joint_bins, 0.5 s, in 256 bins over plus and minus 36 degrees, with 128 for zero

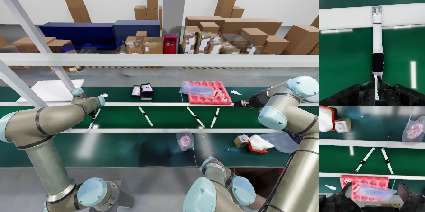R joints 45 -127 111 -96 -71 -42, 374 -436 420, 48 -1 -88, -1 100 -2, 88. L joints 103 -59 94 -126 -90 -342, 594 648 34, 0 0 -100, 7 100 0, 6. Camera -83 50 940, 66 -1 -75, -1 -100 1

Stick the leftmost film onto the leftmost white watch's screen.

128 128 128 128 128 128 255 129 128 130 125 128 125 1
